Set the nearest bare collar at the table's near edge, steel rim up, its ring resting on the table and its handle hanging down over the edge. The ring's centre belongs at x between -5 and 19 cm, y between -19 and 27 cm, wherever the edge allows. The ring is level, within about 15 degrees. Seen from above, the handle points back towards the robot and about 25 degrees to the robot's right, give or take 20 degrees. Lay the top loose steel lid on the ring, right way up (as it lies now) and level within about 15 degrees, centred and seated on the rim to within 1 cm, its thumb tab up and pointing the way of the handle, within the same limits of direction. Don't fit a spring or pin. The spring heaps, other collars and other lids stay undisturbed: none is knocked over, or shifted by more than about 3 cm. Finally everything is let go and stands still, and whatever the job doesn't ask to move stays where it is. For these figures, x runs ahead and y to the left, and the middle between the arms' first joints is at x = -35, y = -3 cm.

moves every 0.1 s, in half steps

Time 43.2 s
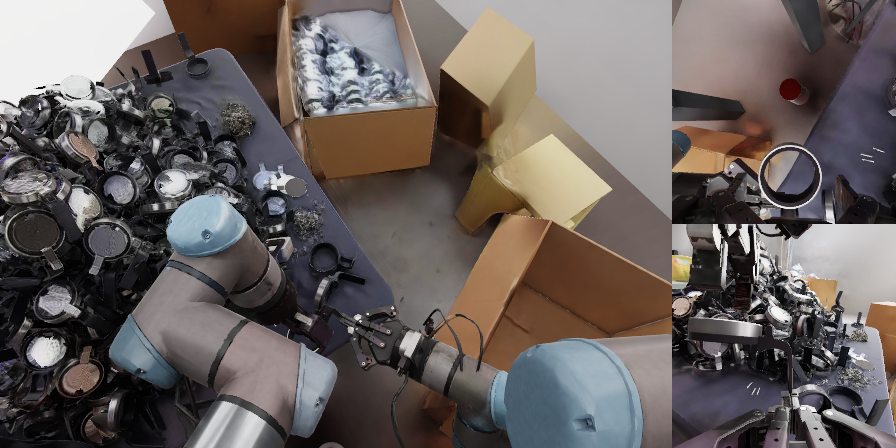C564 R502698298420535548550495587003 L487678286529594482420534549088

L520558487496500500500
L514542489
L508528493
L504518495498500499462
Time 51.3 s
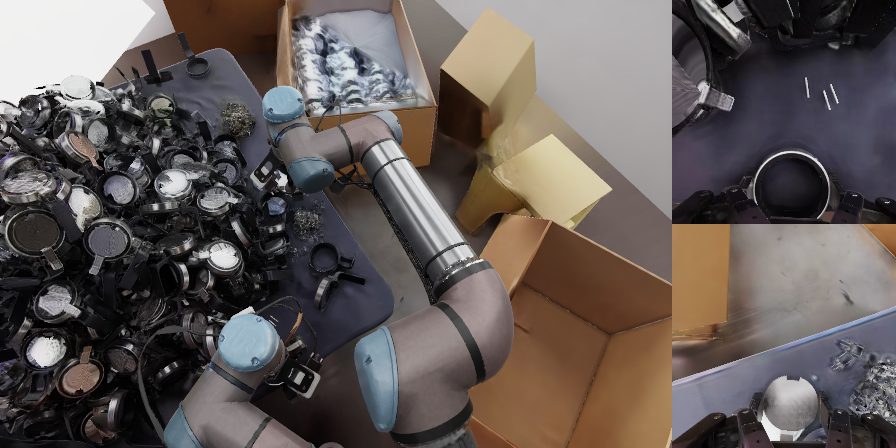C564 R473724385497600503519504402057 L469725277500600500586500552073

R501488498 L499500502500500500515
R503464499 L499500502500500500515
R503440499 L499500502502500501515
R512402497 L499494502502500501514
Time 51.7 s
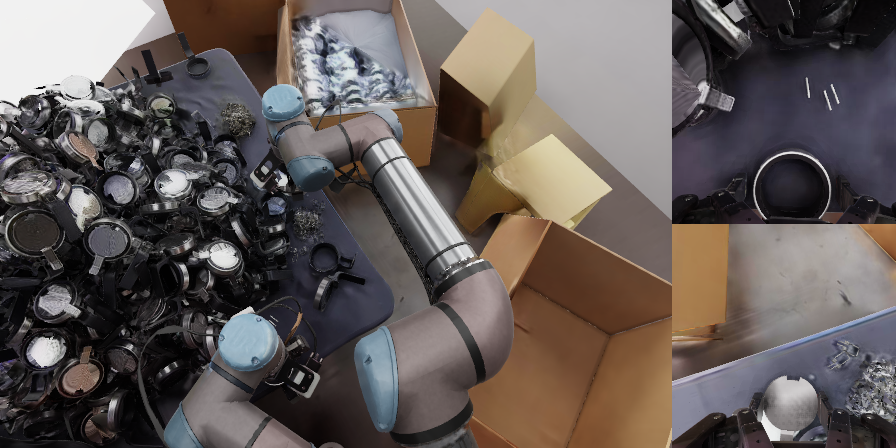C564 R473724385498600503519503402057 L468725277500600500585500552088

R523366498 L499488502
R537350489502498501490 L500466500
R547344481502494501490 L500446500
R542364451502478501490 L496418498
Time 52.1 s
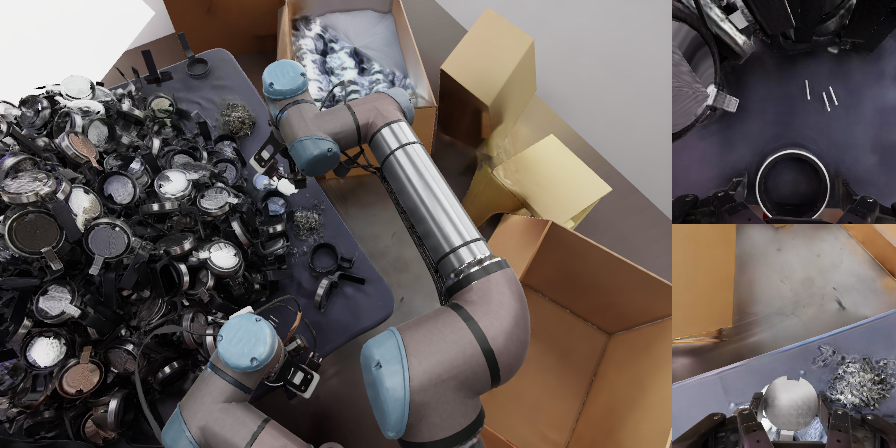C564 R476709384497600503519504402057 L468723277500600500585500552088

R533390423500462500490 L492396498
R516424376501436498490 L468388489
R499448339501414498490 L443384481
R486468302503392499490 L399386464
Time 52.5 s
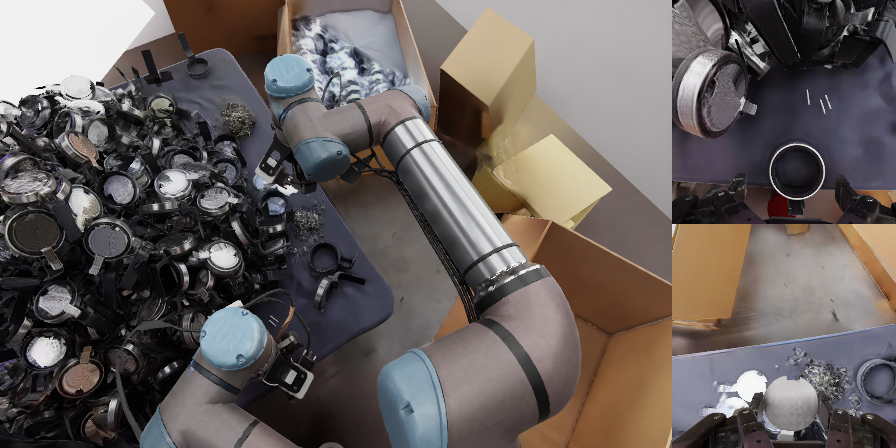C564 R479697374497600503537503407057 L466711277500600500585500552088

R477480277503380499490 L365388452
R475488263503370499490 L334390439
R475492254503366499490 L313390431
R474494252503364499490 L309396427
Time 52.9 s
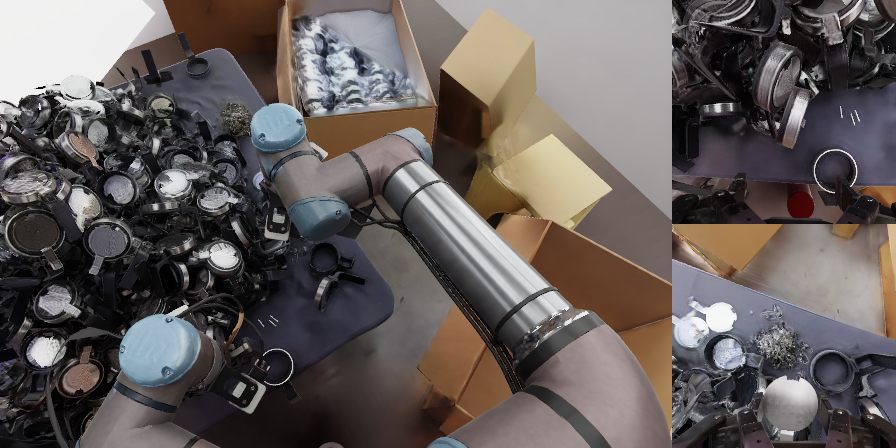C564 R476695344497600502581503442057 L447696270500600500585500552088

R475494250504364500490 L311400426
R473494251504364500490 L338414434
R473496251504364500490 L366426446
R473506255504366500490 L408448461
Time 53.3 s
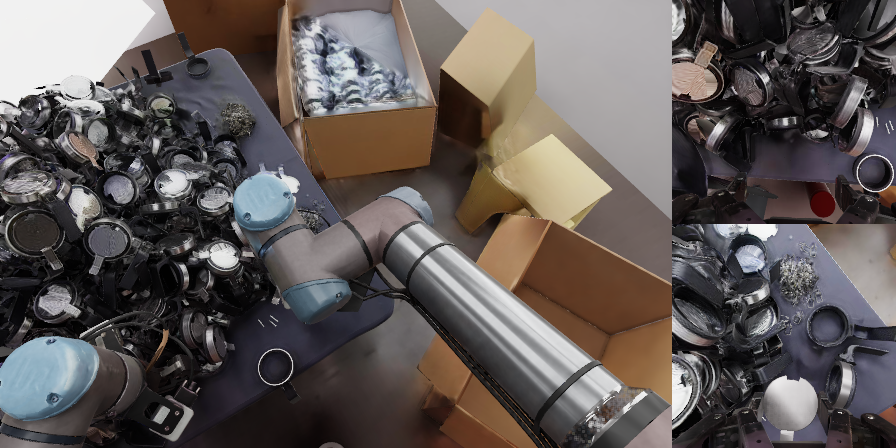C564 R473695314496600501600504495057 L426686263500600500585500552088

R474518258504368502490 L439464475
R477542286504382502490 L465478485
R481562311504396502490 L481488493
R486580360502422501490 L490492497
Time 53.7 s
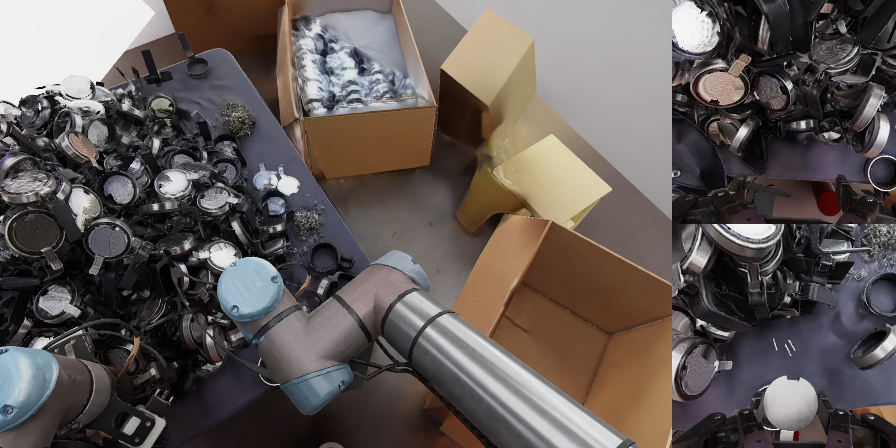C564 R470700287496600500590504544057 L421683260500600500585500552088

R490590402502446501490 L496496498
R494584439502466501490 L498496499
R496576467501482503490
R497558483499490502490
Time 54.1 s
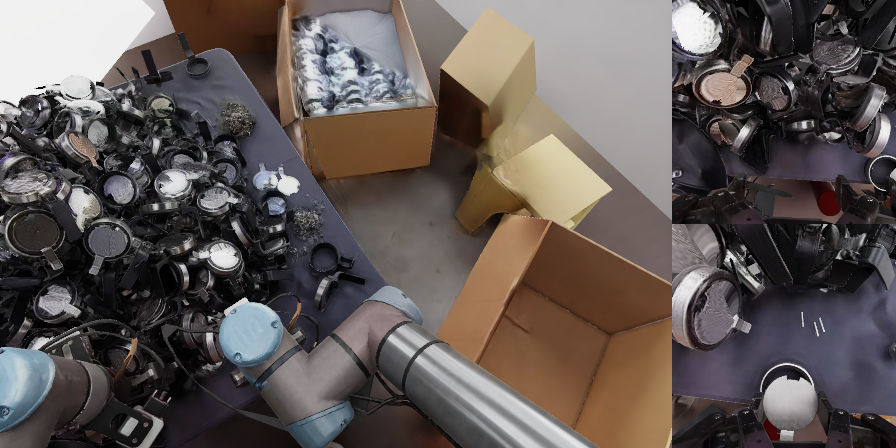C564 R469710278495600500581504559057 L420682260500600500585500552088

R497538492
R497522496
R499512497
R498504499
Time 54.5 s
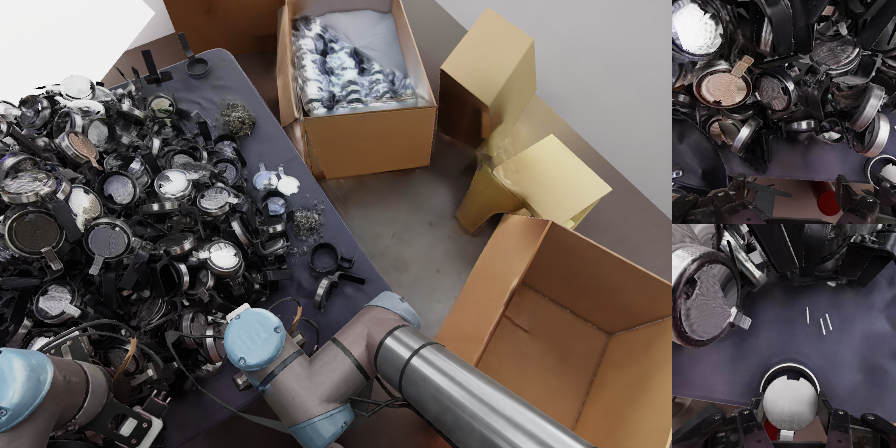C564 R469714277495600500580504560057 L420682260500600500586500552088

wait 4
R500498500
R500500500
R500508500
R499516502
R499522502
R499530502
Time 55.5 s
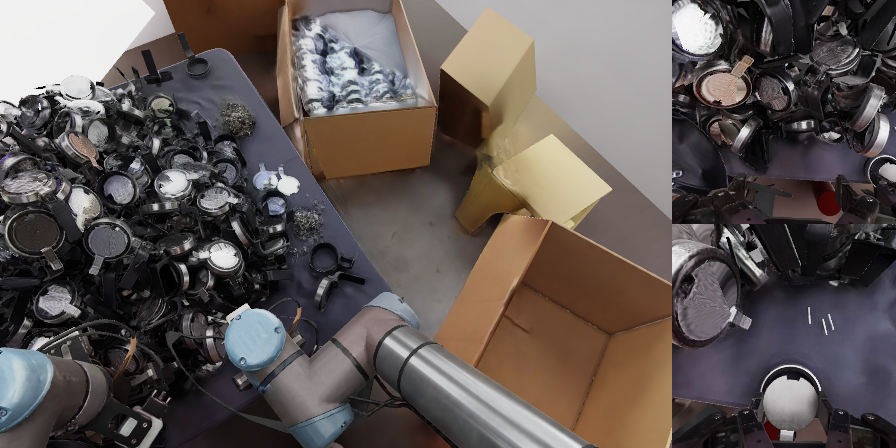C564 R468715277495600500579504561057 L420682260500600500585500552088

R500526500
R500522500
R500514500
R500510500
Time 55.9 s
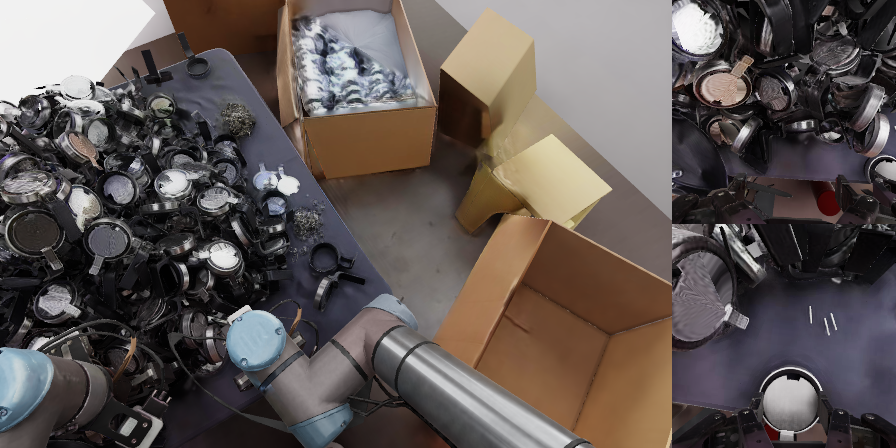C564 R468718278495600500579504561057 L420682260500600500585500552088

R500506500
R500504500
hold
R501502498501500498518
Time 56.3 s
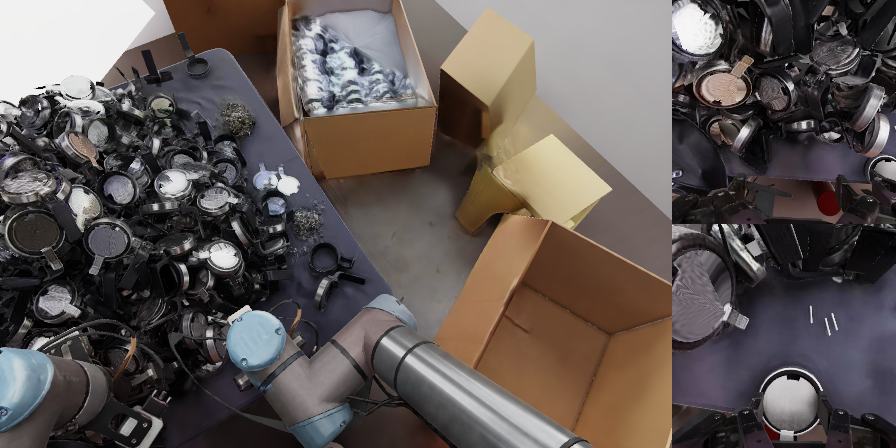C564 R468719278495600500579504561057 L420682260500600500585500552088

R501500498501500498518
R500500500501500498518
R500498500500500500518
R500488500500500500511
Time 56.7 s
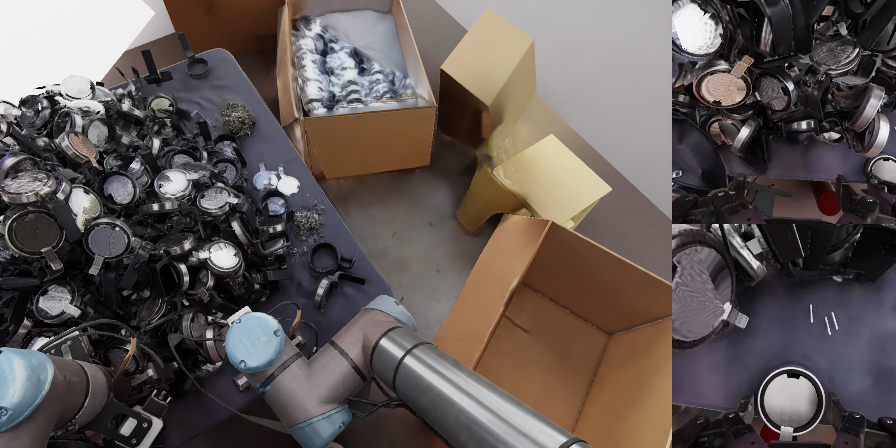C564 R468719277495600500579504561075 L420682260500600500585500552088

R500478500
R503452499
R504426500
R519402494500500500514
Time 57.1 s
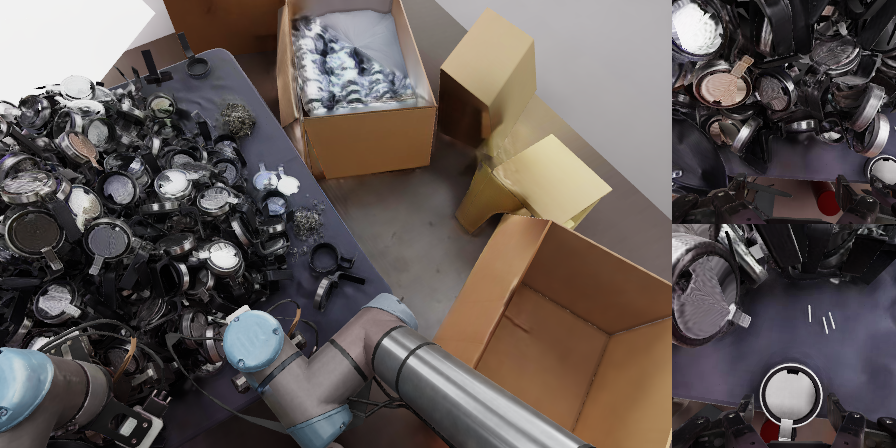C564 R469716277496600500579504561074 L420682260500600500585500552088

R530382488500500500514
R542386483502500501514
R550394480502500501514
R542420483
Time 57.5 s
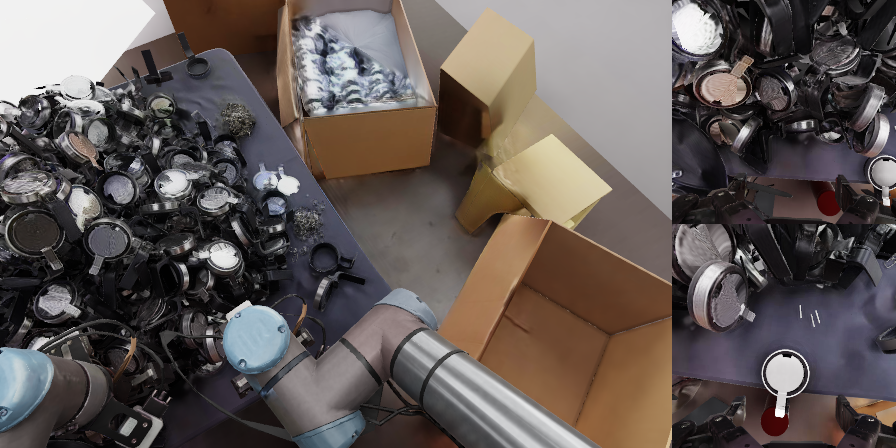C564 R472703276496600500580504561088 L420682260500600500585500552088

R537446484
R522468491
R513482495
R508490497
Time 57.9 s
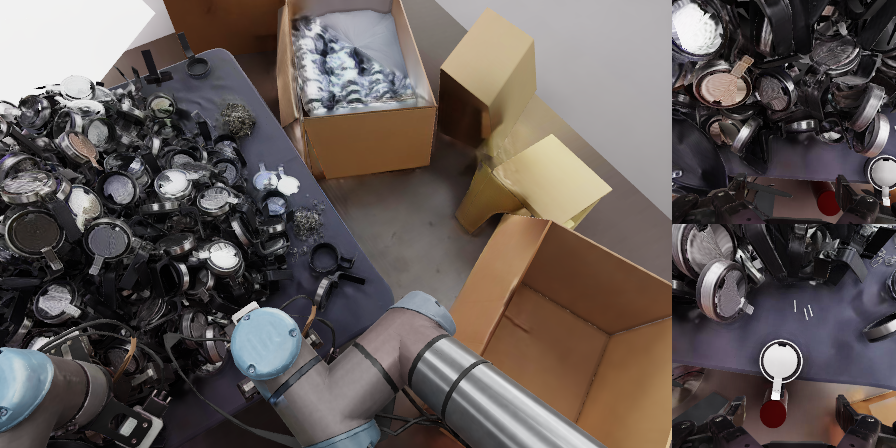C564 R476697274496600500580503561088 L420682260500600500585500552088

R504494500
R503496499
hold
hold
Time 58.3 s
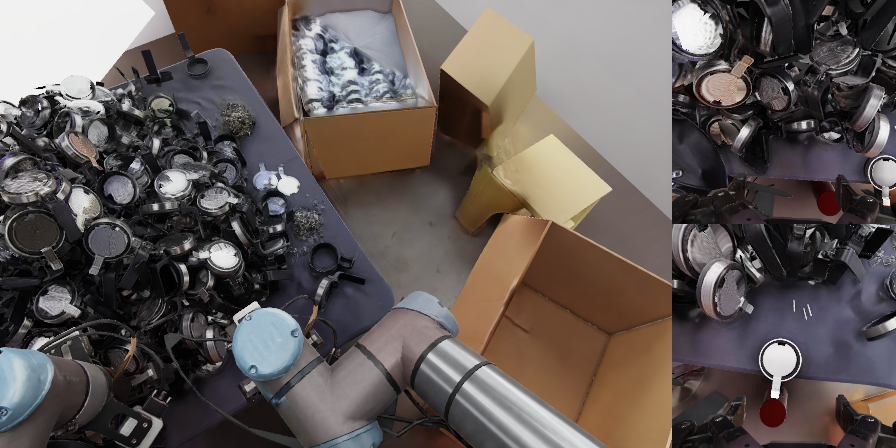C564 R476696274495600500580503561088 L420682260500600500585500552088

hold
hold
hold
hold
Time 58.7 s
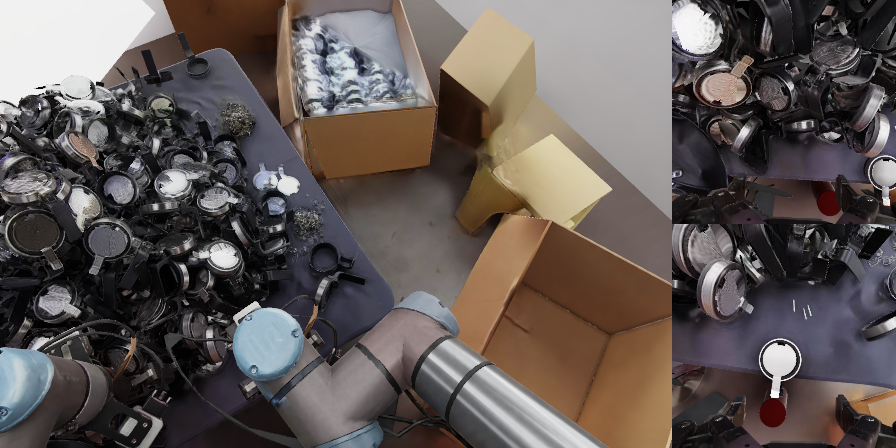C564 R477696274495600500580503561088 L420682260500600500585500552088

hold
hold
hold
hold
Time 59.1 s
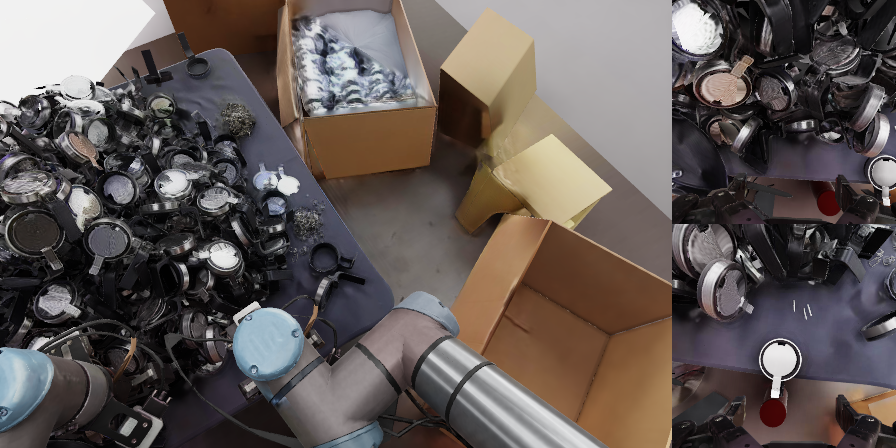C564 R476696273495600500580504561088 L420682260500600500585500552088

hold
hold
hold
hold
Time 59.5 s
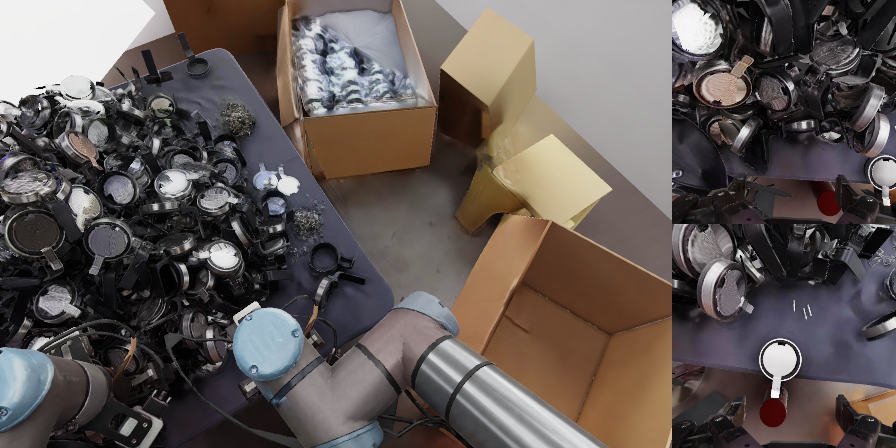C564 R476696273495600500580504561088 L420682260500600500585500552088

done
